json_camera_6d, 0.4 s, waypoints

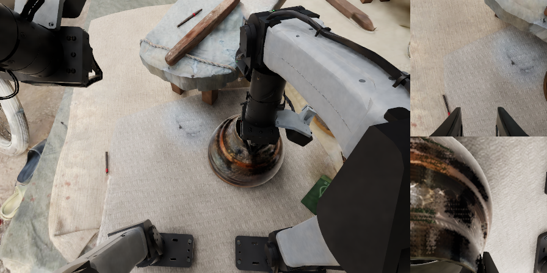R 107 26 454, 1 71 70, -14 70 -70, 6. L -192 -104 328, 5 -5 100, 100 5 -4, 28. Camera 579, -3 -44 -90
{"right": {"position": [0.107, 0.026, 0.454], "rotation": [0.990, 0.091, -0.109, -0.142, 0.697, -0.702], "gripper": 0.006}, "left": {"position": [-0.192, -0.104, 0.328], "rotation": [0.050, -0.997, -0.057, 0.998, 0.052, -0.044], "gripper": 0.028}}

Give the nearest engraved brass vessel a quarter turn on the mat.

{"right": {"position": [0.109, 0.015, 0.458], "rotation": [0.984, 0.121, -0.133, -0.179, 0.714, -0.677], "gripper": 0.000}, "left": {"position": [-0.191, -0.103, 0.328], "rotation": [0.050, -0.997, -0.055, 0.998, 0.052, -0.045], "gripper": 0.028}}
